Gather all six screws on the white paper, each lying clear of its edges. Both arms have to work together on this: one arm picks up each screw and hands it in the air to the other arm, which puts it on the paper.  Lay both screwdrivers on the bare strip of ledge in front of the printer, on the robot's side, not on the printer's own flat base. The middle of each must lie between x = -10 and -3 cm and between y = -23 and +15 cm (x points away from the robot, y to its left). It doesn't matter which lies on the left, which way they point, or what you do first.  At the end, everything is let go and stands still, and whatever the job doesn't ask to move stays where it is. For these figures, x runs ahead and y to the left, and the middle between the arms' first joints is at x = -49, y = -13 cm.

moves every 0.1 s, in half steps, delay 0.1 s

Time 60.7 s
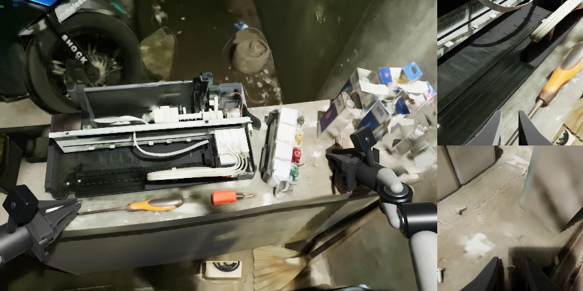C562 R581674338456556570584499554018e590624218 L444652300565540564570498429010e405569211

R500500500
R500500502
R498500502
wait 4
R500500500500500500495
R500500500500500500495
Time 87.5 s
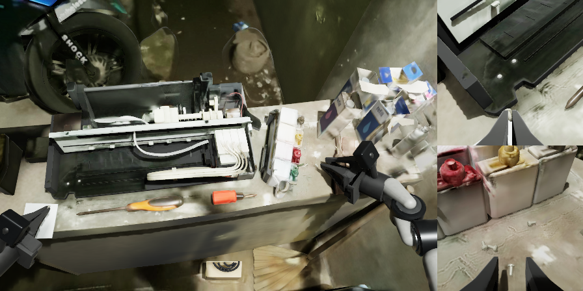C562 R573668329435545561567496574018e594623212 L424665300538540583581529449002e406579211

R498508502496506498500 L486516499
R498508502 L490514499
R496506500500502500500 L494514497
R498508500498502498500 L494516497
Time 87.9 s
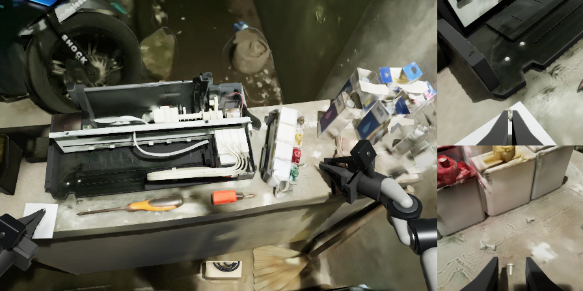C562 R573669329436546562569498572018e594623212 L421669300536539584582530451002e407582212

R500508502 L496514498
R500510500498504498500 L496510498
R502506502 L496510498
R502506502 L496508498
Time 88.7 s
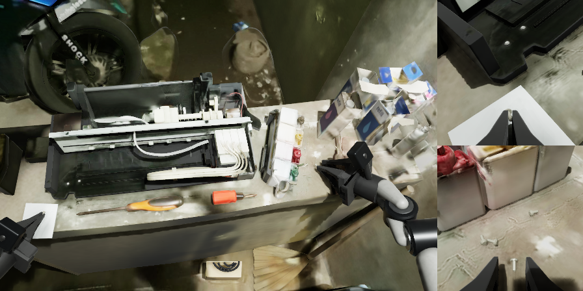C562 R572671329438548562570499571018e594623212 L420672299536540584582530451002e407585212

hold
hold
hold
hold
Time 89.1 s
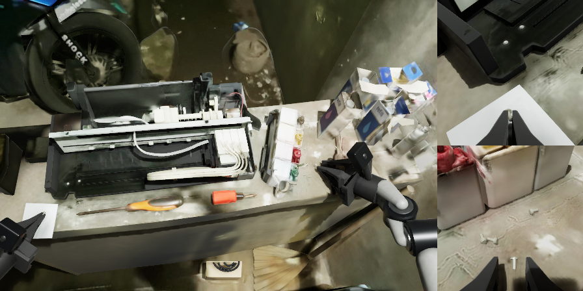C562 R573672329438548562570499571018e594624212 L420672299537539584582530450002e407586212

hold
hold
hold
R496502504 L498500500500500502514
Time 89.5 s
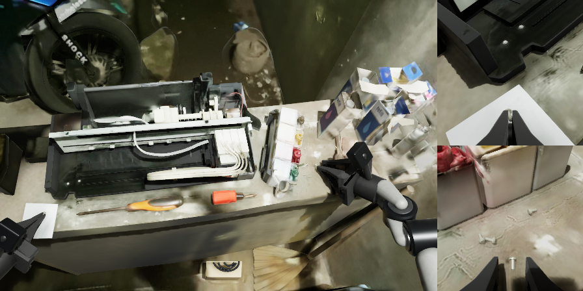C562 R573672329438548562570499571018e593624212 L420672299537539584581530450002e407586212

R495506506 L498500500500500502509
R495504506
R498504504
R498504504
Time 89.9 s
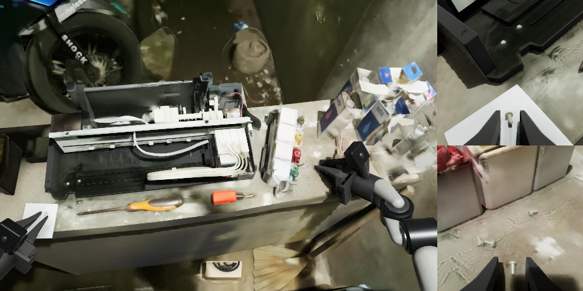C562 R572673330438548562570499571018e593624213 L420673299537540584581530450012e407586212

R498504502
R498504502
hold
R500502500
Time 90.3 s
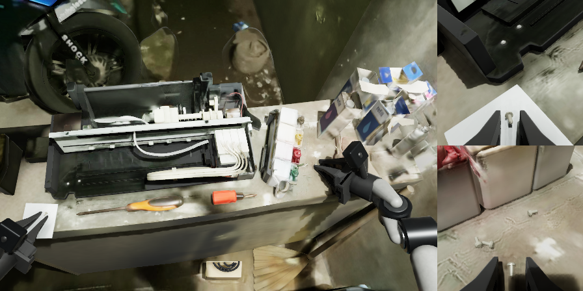C562 R572674330438548562570499571018e592624214 L420673299537540584581530450012e407586212

R500502500
R500504500
hold
hold
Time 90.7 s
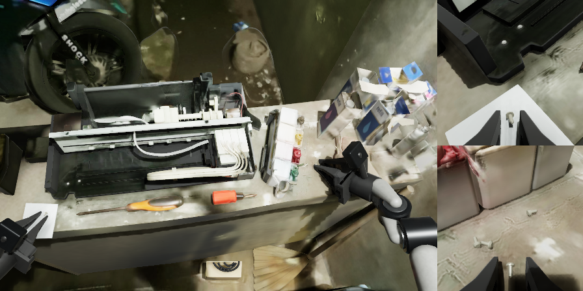C562 R572674330438548562570499571018e592624214 L420672299537540584581530450012e407586212

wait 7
R500500496
R500496496
R500492498
R500492498
R502496500
R502496500
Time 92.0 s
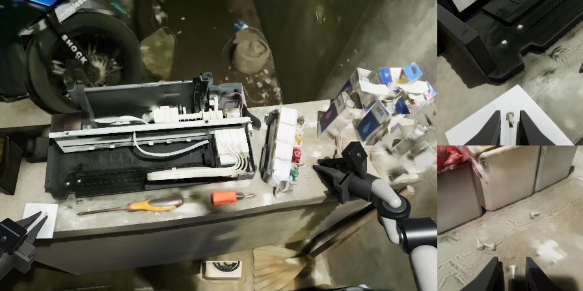C562 R571674330438548562570499571018e592624214 L420672299537540584581530450012e407586212

R502496502
R502496502
R502496502
R502498500
hold
hold
hold
R502496502
hold
R504496500
R506496500
R502496500
hold
R502498498
R502500498
hold
R502502498
hold
R502504498
R502504498
R504502498
R504502498
R504504498
R502502498
R504502498
R504502498
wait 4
R502502500498500500495
R502502500498502500495
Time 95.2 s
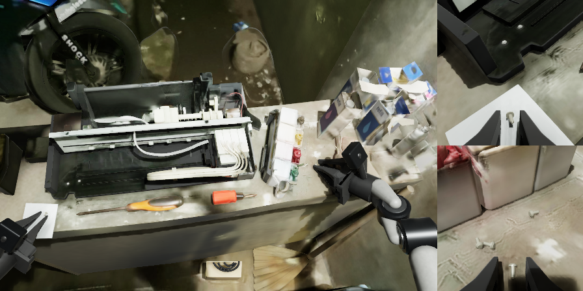C562 R571674330438547562570498571017e592624214 L420672299537540584581530450012e407586212

R500500500500500500493
R500500500500500500495
R500500500500500500495
R500500500500500500495
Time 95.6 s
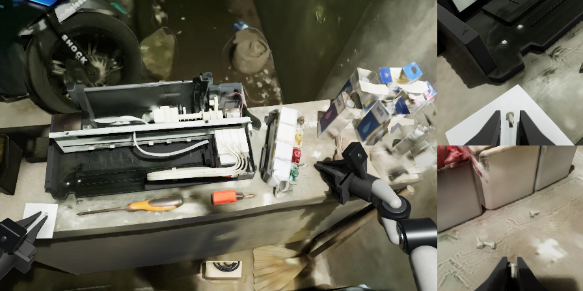C562 R571674330438547562570499571005e592624214 L420672299537540584581530450012e407586212

hold
hold
hold
R500500500500500500506
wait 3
R502496500 L506492502500500498500
R502494500 L510482501498502496500
R500484500502498502500 L528464504495508490500
R498478500506494502500 L543454507491512487500
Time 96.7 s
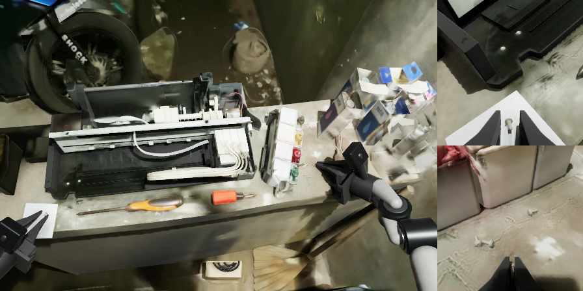C562 R572674330438547563570498571003e592624213 L422670299539540583581529449012e407584212

R494468498512488503500 L553450508489514483500
R490462499516484503500 L557448509486516481500
R494470498514486503500 L547460506489514485500
R489460489520480504500 L555454508489516483500
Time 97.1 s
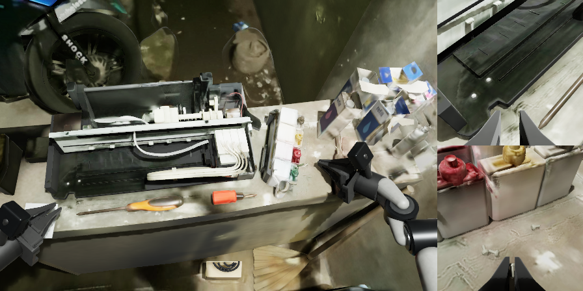C562 R571669329433542561565493576003e593624213 L432661301551541575578515439012e406576211

R480440482526474504500 L571450506482520477500
R471422470528472504500 L583438509482522473500
R461414459528472504500 L581434511484522475500
R446412456531470506500 L579438508484522475500
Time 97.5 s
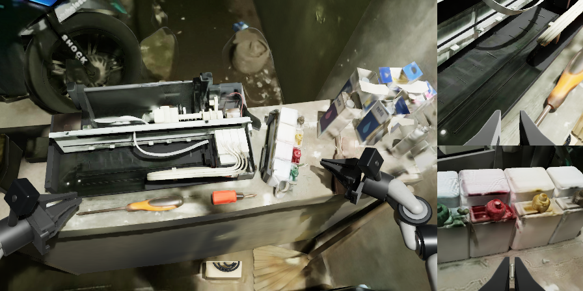C562 R568657324422531555551481584003e594623210 L445651302567540562569496428012e405570212

R440418459529470506500 L581438507484522473500
R427424468528470504500 L581438509484522473500
R420424475530470504500 L585434513484524473500
R410424479531470506500 L587432513484524473500
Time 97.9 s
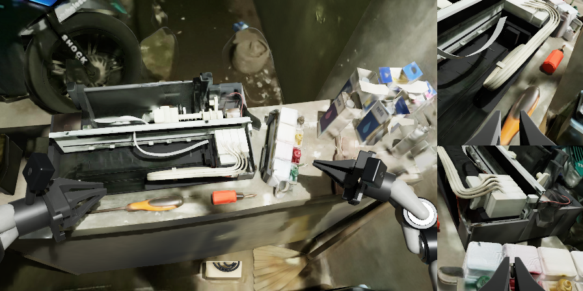C562 R556642317412519543535465587003e595624207 L460640303582535546556474421012e406567213

R404426484531468506500 L585434511484522473500
R405422488532470503500 L587434509484524473500
R407422490532470503500 L587434507484524473500
R405422486532468503500 L585432509484524473500
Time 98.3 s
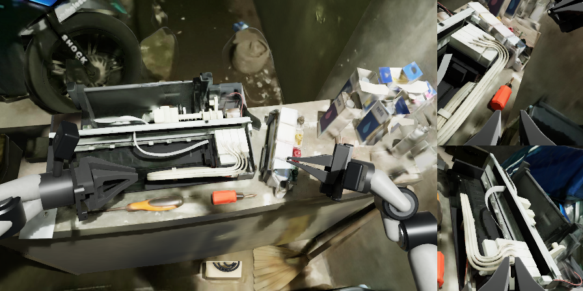C562 R538630313404509527519449584003e592625212 L476628305593524529537456418012e408568219

R407424486532470503500 L583434509484522473500
R408422485532472503500 L581434511486520473500
R408424485530472504500 L583436507486522475500
R419432489526476504500 L573442506488518479500
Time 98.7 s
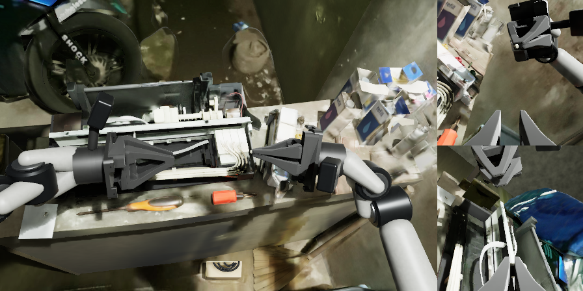C562 R520617310400503508504433574003e587625221 L492616307599509513516441421012e411571226

R429440490522480502500 L563446507491514483500
R455464492514488501500 L539466505495508490500
R478478496508494501500 L518482503
R488488497 L508490501
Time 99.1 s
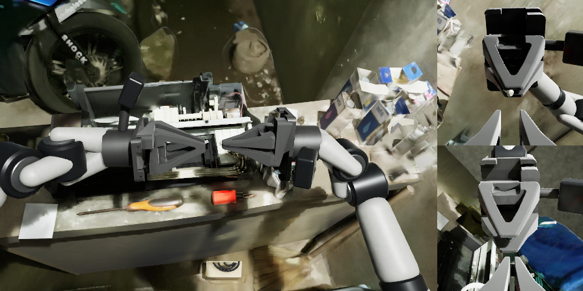C562 R508607308400500497498424565003e582624228 L503608308600501504504436423012e415573232

R488492497 L508490501
R486488495 L508488501
R486486495504496500500 L508488501498502498500
R488486495504496500500 L508490499
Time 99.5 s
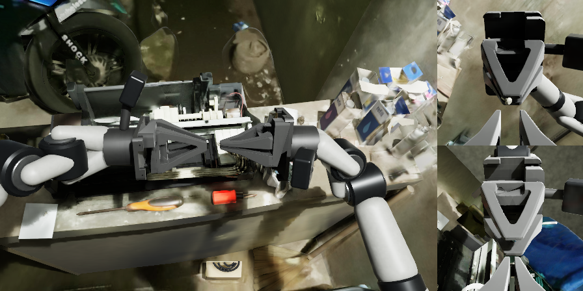C562 R507608308400501497497424565003e582624228 L503607309600501504504436423012e415573232

R490488497 L504492500
R494492497 L502494500
R494492497 L502494500
R494492497 L502494500
R494490497 L502494500
R494492497 L502494500
R494492498 L502496500
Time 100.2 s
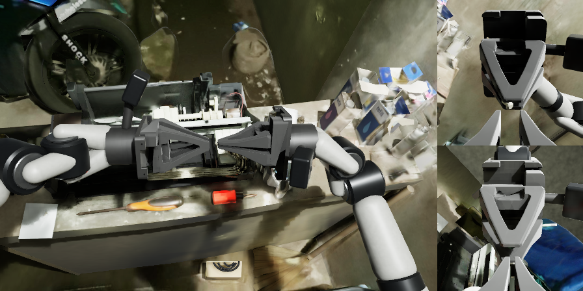C562 R507607308400501496497424565003e581624229 L504607308600500504503436424012e415573233

R496494498
R496494498
R496494498
R496494498
R496494498
R496494496
R496494498
R496496498
R496496498
R498498498
R498496498
R498498498
R498498498
R498498498
R498498498
R498496498
R498498498
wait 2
L504500500
L508500499
L510500499
L510502499
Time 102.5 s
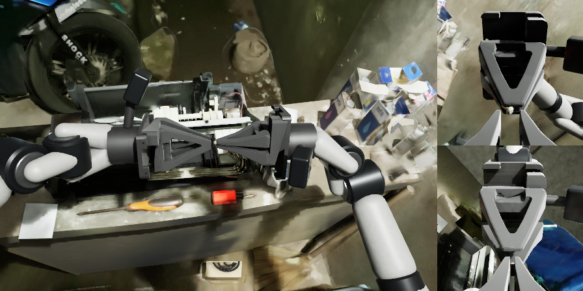C562 R506606308400501496497423564003e581624229 L505606309600500504503436424012e416573233

L510502497
L510502497
L510502497
L506502500
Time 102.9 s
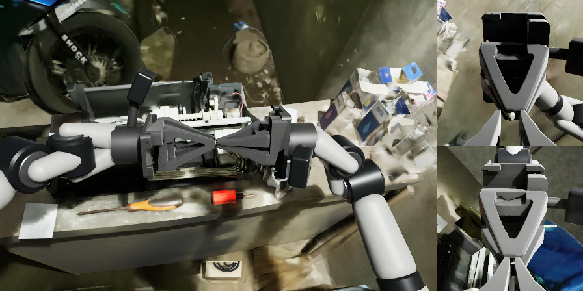C562 R506606308400501495497423564003e581624229 L506606309600500504503436424012e416574233

L504500498
hold
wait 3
L502502500500500500495
L502502500500500500495
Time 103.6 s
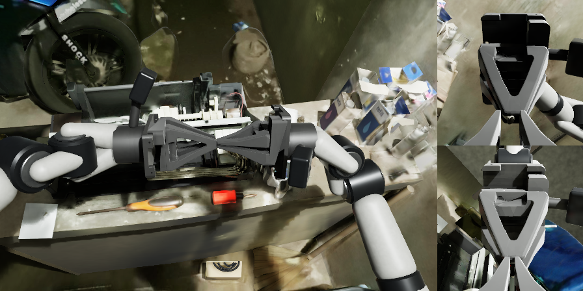C562 R506606308400501495497423564003e581624229 L506606309600500504503436424010e416574234

L500502500500500500495
L502500500500500500495
L502500498500500500495
L502500498
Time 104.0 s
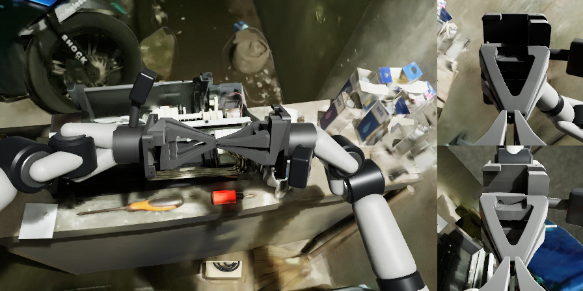C562 R506606308400501495496423564003e581624229 L506606309600500504503436424004e416574234

L502502498
L502502498500500500506
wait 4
R500500500500500500516
R500500500500500500516
R500500500500500500510
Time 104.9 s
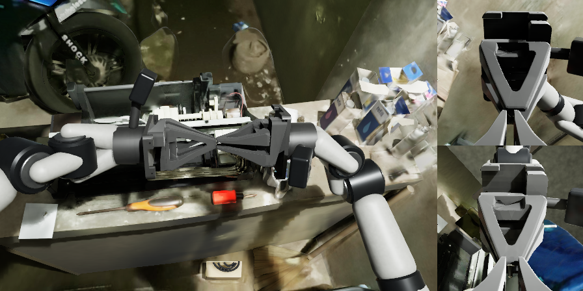C562 R506606308400501495496423564012e581624229 L506607309600501504504435424004e416574233

L500496502
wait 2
R508508501 L490500501
R518514503498502498500 L478504500502498502500
R541530507492508495500 L454516498507494507500
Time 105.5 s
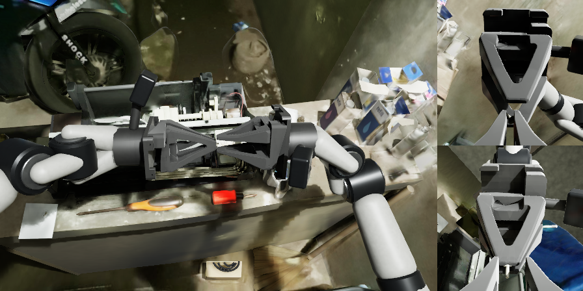C562 R506606308400501495496423564017e582624229 L506607308600500504504435424004e416573233

R561540511487512493500 L435528495509490511500
R547534508490508495500 L452524496505492510500
R543532507489508493500 L455532494505490512500
R555536512487512491500 L451536492509488515500
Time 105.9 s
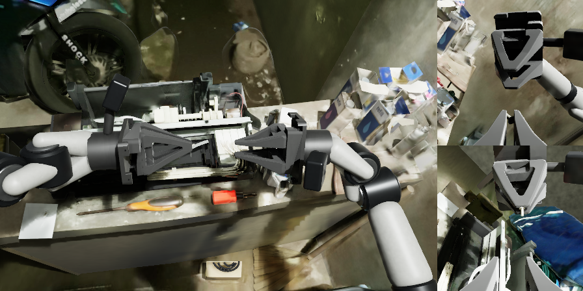C562 R514612309400506500496427568017e586623226 L497609308599505511512440421004e412570228

R565544513485516487500 L439544493510486519500
R563544509483514487500 L433548495510484519500
R563542509483514489500 L437546493512484519500
R563540511485516489500 L439546493510484519500
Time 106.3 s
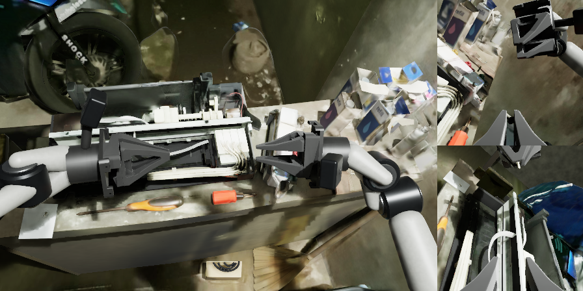C562 R525620311401515507496434575017e590622222 L487616307597515521525449418004e409568223

R561542511483516489500 L439546493510484519500
R563544511483516489500 L439544493512484519500
R563540513485516489500 L441546491512484519500
R565544515483516489500 L439548491512484519500
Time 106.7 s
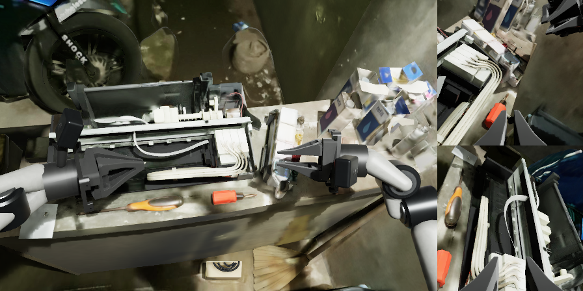C562 R536628312404524514497443582017e595620218 L476624307591524533541461417004e407565217

R565546515483518489500 L439546491512484519500
R563544513485516489500 L439544491510484519500
R565544515485516487500 L439544489510484519500
R568548517483518487500 L437546491512484521500
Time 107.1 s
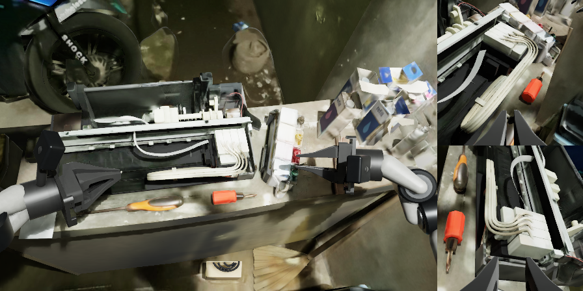C562 R547636315408533520502452588017e598618216 L465632306583531546554474420004e406564213

R565546515485516487500 L439546489510484519500
R563548513485516487500 L437548489510484519500
R565548515485516485500 L431548492510482521500
R566542517485516485500 L433548491510484519500
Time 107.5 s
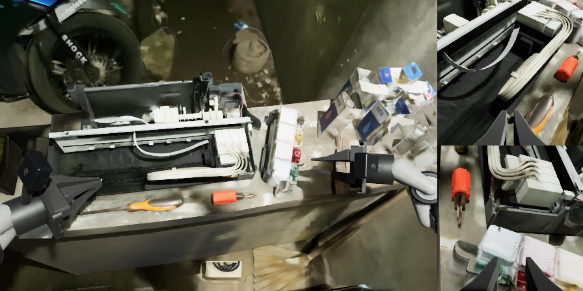C562 R558646317413543524507462592017e600616216 L455639305573536558565489425004e405565211

R566540517485516487500 L435546489510484519500
R566538519487516487500 L433548489510484521500
R566540517487516485500 L437548487510484519500
R563540515485516485500 L435548487510484519500
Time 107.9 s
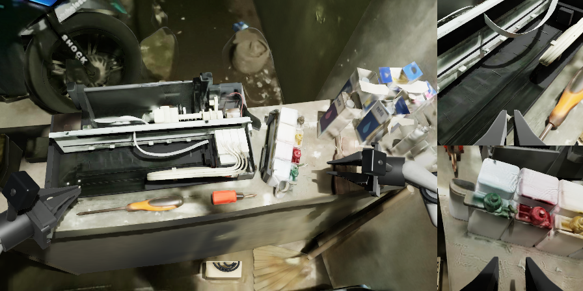C562 R570655320420554528513471595017e601614218 L444646304561539569574504432004e405567210

R563540515485516485500 L433550487510482521500
R557534515487514487500 L441546489510484519500
R551526514487514487500 L447546488509488515500
R549522514485516487500 L441548489509490515500
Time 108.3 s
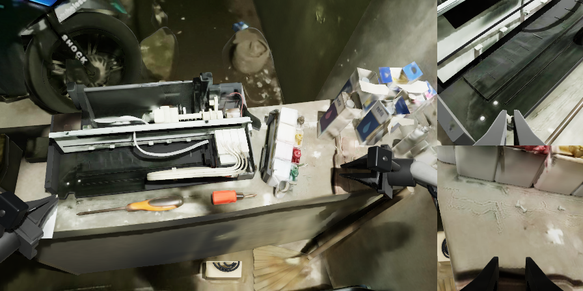C562 R582664322429564528520480596017e601612221 L432655302547540579579519442004e405571210

R547522512487514487500 L439548489507488515500
R539518511489512489500 L451544492505492510500
R529512510491510493500 L465540493502496506500
R523508510494510495500 L469536492500498506500
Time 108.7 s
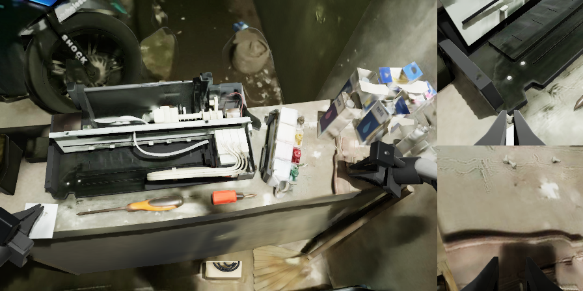C562 R589668323436572527526488596017e601609223 L422663301539539584581528449004e405578211

R523508506496508494500 L473530492500498506500
R514504505498506496500 L480520496
R512506505498506496500 L484518495
R510506505 L486516495
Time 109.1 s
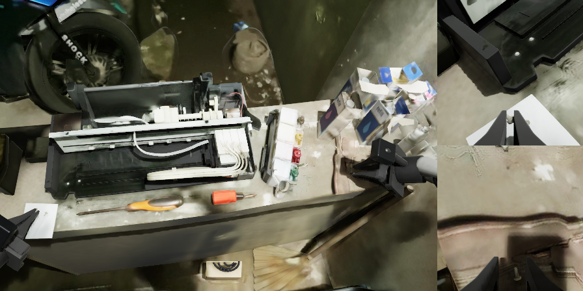C562 R591670324439575526530490595017e601609225 L418668300537539584582530451004e406582211

R511504507 L486518495
R512504505500504498500 L490516495
R508504503 L492514495
R508504503500504498500 L490514495
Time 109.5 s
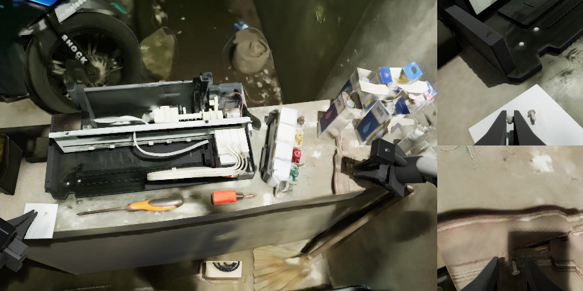C562 R592671324440576526531491595017e601609225 L416670300536539585582530451004e407585211

R508502505 L490512497
R508504505 L494512497
R508506505 L496512496
R506506503 L496510496
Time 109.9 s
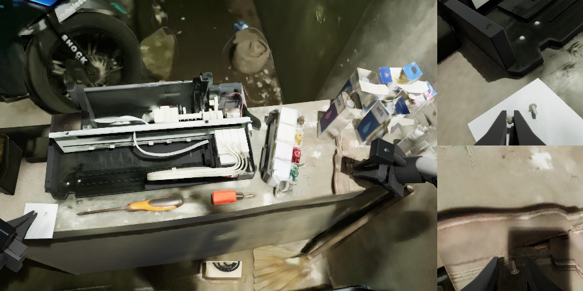C562 R593672324441576526532492595017e601609226 L416672300536538585582531451004e407586212

R504502504 L494506495
R506500503 L494504497
R506500503 L494504497
R506500503 L494504497
R506500503 L494504497
R506498503 L494504497
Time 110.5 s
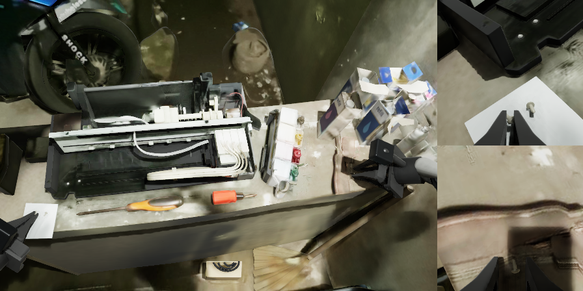C562 R593672324441576526532492594017e601609226 L416672300536539585582530451004e407587212

R504498504 L496502496
R504498502
R504498502
R504500502
hold
R504498502
R502498502
R502498502
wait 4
R500504502 L500500500500500500514
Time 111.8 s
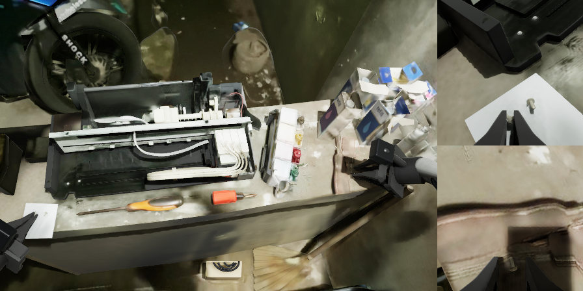C562 R593672324441576527533492594017e601609226 L416672299537539584581531451004e407587212

R500508502 L500500500500500500507
R498508502
R498504502
R496502502
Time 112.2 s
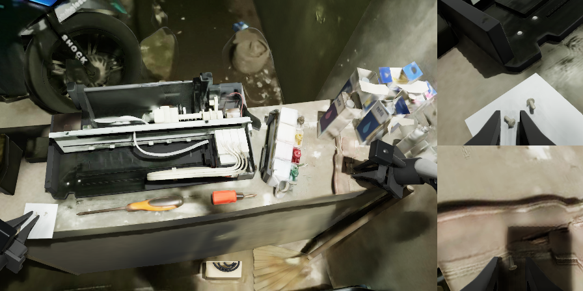C562 R594673324441576527533492594017e600609226 L416672299537539584581531451012e407587212

R498502502
R498504502
R498506500
R498504500
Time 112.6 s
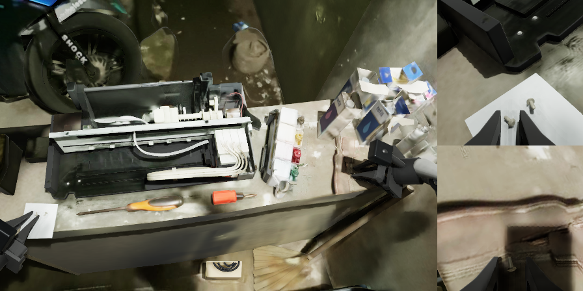C562 R594674325441576527533491594017e600609227 L416672299537539584581531451012e407587212

R498504500
R498504500
R498504500
R498504500
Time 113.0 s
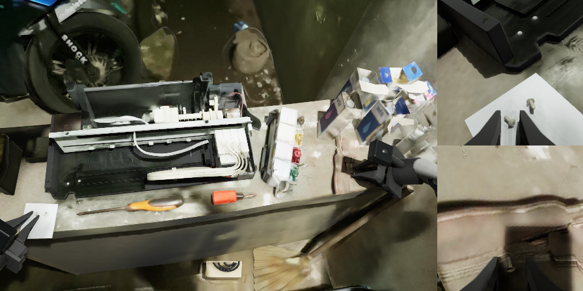C562 R594674325441576528533491594018e600609227 L416672299537539584581531451012e407587212

R498504498
R498504498
R498504498
R498504498
R498504498
R498504498
R498504498
R498504498
R498504498
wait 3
R500502500498500500495
R498502500500500500495
R500502498500500500493
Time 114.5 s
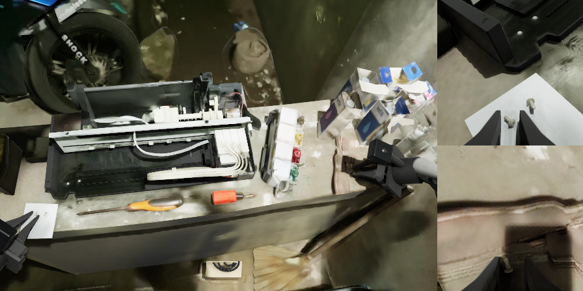C562 R593674325442576528533491594015e599609227 L416672299537539584581531451012e407587212

R500502498500500500495
R500502498500500500495
R500500498500500500495
hold
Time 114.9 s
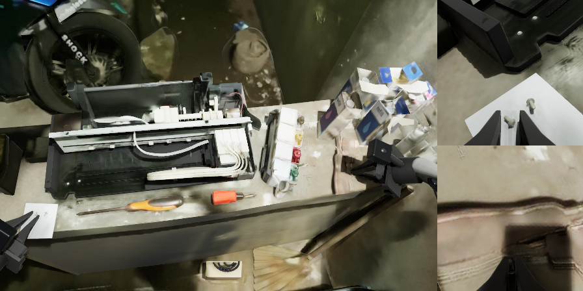C562 R593674325442576528533491594004e599609228 L416672299537539584581531451012e407587212

hold
hold
R502502498498500500506
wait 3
R502496500 L504492502498502498500
R502494500 L510482501
R496486498502498502500 L524464504495506492500
R488478497506494503500 L539452509491510487500
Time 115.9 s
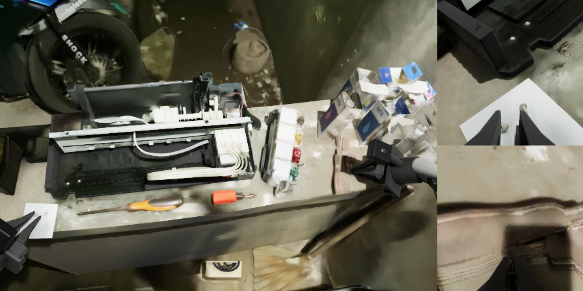C562 R593674325441576528532491594004e599609227 L418671299540540583580529448012e407584211

R480472496511492509500 L547446510489512485500
R475470494513490511500 L551448512489512483500
R476472496513490511500 L545458508491512485500
R465466493515486513500 L547460506489512485500
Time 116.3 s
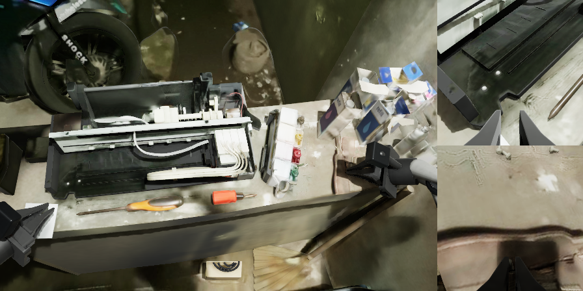C562 R588671324436571528527487595004e600611225 L428661301552541575577516438012e405576211

R455458492517484515500 L553460506487514483500
R453458492517486513500 L551458508489514485500
R445444488519484514500 L557452509486514481500
R428428484524480518500 L571446508484518477500
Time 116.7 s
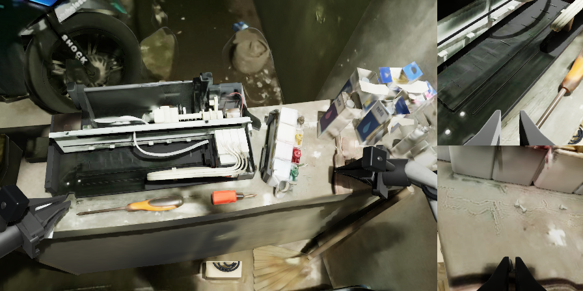C562 R578664322427562528519478596004e600613221 L439653302564540565571501430012e405571211

R431430486524482518500 L569446510486518479500
R445442486519486514500 L555454510489514483500
R451448486517488513500 L551460508489512485500
R467460493511492509500 L537470507493508489500
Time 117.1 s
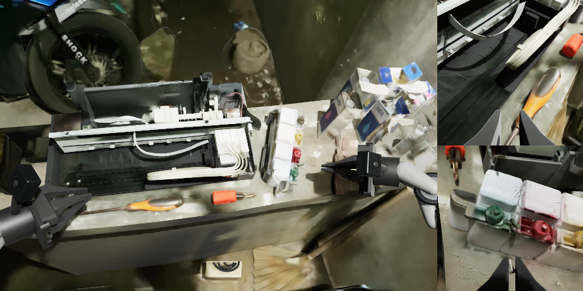C562 R564653319417549526510466594004e600615217 L451645302576538553562484423012e405567211

R467458495511492509500 L539466509495508488500
R455448492515488513500 L545464508491510487500
R445440488519486514500 L557456509491514483500
R465460493513492509500 L539466511495510488500
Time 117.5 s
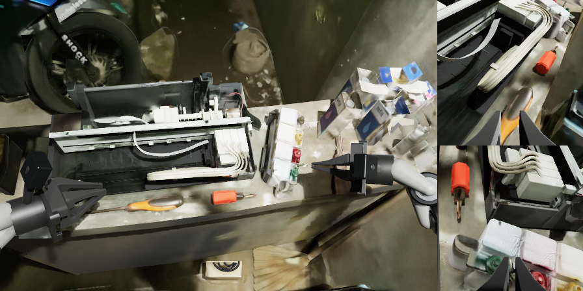C562 R556645317412541524505459591004e599616216 L460639302583534545554474420012e406566212

R463462493511490509500 L537470509493508489500
R451452490515488513500 L547464506489510485500
R439440487517486517500 L559452509491514483500
R461456491513490511500 L541464509495510488500
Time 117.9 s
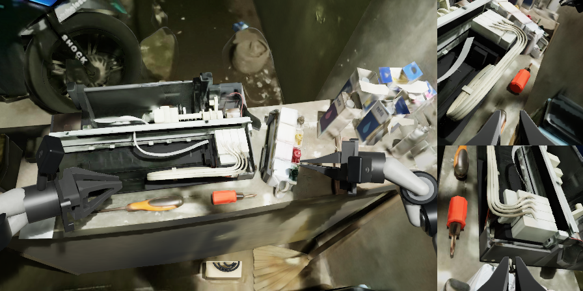C562 R548638315408533521502452587004e598618216 L468633303589529536545464419012e406567215

R461460495513490509500 L537468507493510489500
R449450492515488513500 L547464506489512485500
R437438491519484514500 L555454510491512483500
R461452495513490511500 L537466509495508488500
